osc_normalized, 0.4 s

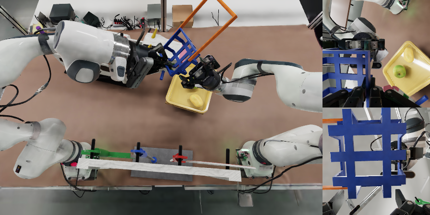R 237 -80 561, -14 67 73, -33 66 -67, 84. L 277 -7 529, 18 -77 -61, -31 55 -78, 4. Camera -85 10 1040, 35 2 -94, 0 -100 -2

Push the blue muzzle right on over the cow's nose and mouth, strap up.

[0.000, 0.002, 0.001, 0.000, 0.008, -0.001, -0.04, 0.000, 0.000, 0.000, 0.000, 0.000, 0.000, 0.99]
